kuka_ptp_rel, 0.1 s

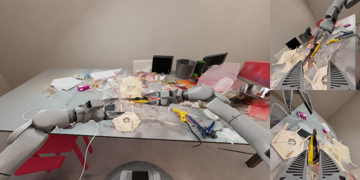R joints -49 -43 -23 -94 -2 14 52, 456 -35 166, 40 81 -43, 74 -1 67, 36. L joints 92 39 -11 -126 -6 8 -45, 365 123 188, 64 -70 -32, -75 -46 -48, 84. Base. Camera -118 24 612, 84 1 -54, 2 -100 0

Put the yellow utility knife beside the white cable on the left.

R: GRIP(26.1)
L: PTP_REL {A1 -5.96, A2 2.26, A3 4.04, A4 4.10, A5 0.93, A6 -3.24, A7 -2.55}
L: GRIP(78.2)
